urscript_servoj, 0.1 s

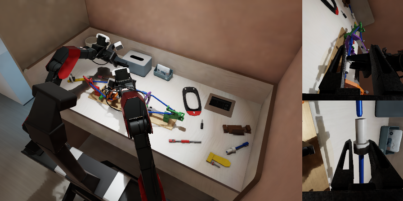R joints 47 133 -105 16 -12 -59, 411 66 96, 66 37 -65, 70 2 72, 19. L joints -7 140 -105 -1 -82 -33, 488 139 165, 9 -99 -12, -45 -15 88, 30. Camera -192 -428 854, 57 35 -74, 52 -85 0
servoj([0.8251, 2.3263, -1.8406, 0.2775, -0.2181, -1.0227]) # right
rq_move(206) # right
servoj([-0.1207, 2.4447, -1.8262, -0.0231, -1.4237, -0.5779]) # left
rq_move(180) # left

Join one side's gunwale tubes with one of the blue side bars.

servoj([0.8341, 2.3441, -1.8720, 0.3033, -0.2273, -1.0131]) # right
rq_move(255) # right
